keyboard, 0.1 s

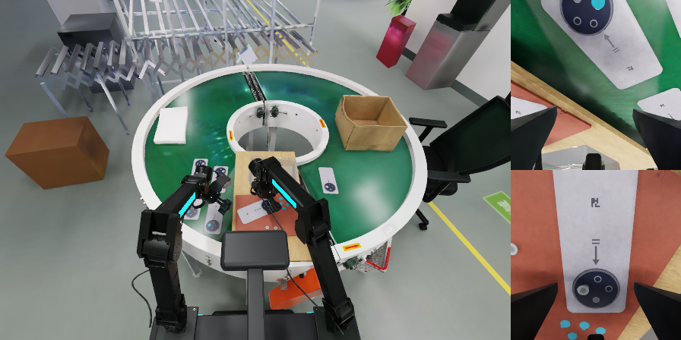R 63 840 520, 4 100 2, -44 0 90, 83. L -123 837 525, 34 89 29, -75 7 65, 83. Camera 922, 2 76 64, 100 -2 0

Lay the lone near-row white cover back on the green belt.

L> a7 f1 w3 k1 q2
